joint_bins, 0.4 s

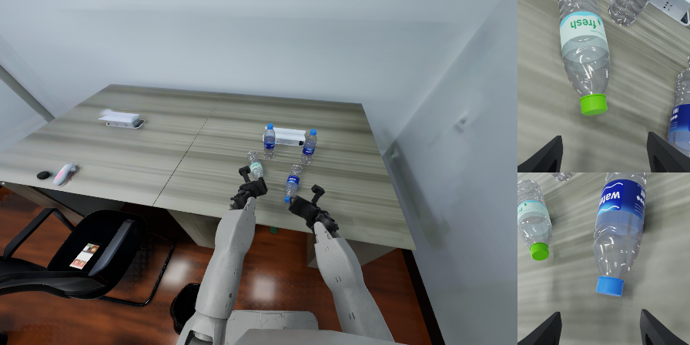R joints 10 -4 13 111 -50 -35 -30, 544 -90 105, 79 23 -57, -13 -85 -51, 55. L joints 2 1 -12 -98 41 38 -24, 637 81 104, 80 -20 -56, 7 -90 43, 59. Torso joints -275. Base. Camera 157 62 766, 64 2 -77, 2 -100 -1

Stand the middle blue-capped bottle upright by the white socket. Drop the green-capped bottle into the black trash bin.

128 127 128 128 129 128 127 158 129 129 130 128 128 127 127 169 128 128 128 128
